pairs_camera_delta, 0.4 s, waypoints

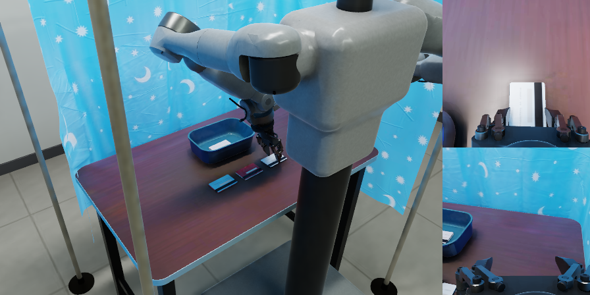R 380 -203 1424, -63 18 75, 63 -44 64, 89. L 192 36 1435, 28 65 71, 62 44 -65, 53. Camera 865, 0 -82 -57

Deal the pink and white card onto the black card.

L: position x=+0 y=+0 z=+1 rotation rx=+0.2 ry=-0.2 rz=+0.3 grip=+23
